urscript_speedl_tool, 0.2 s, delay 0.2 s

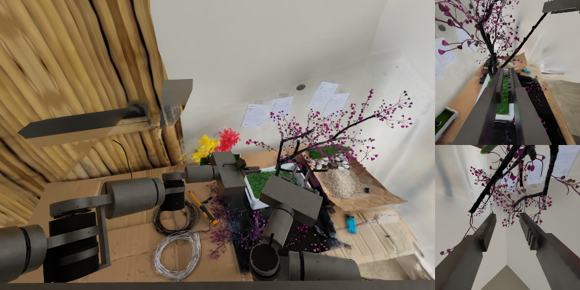R 252 522 371, 53 4 85, -85 1 53, 30. L 130 590 426, 93 27 26, 27 -1 -96, 6. Base. Camera 911, -1 73 68, 100 1 0

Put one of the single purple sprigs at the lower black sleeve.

speedl(in_tool([0.047, -0.013, -0.033, 0.03, 0.19, 0.01]), a=5) # right
rq_move(159) # right
speedl(in_tool([0.000, 0.000, 0.000, 0.00, 0.00, 0.00]), a=5) # left
rq_move(236) # left
set_base([0.000, 0.000, 0.00])
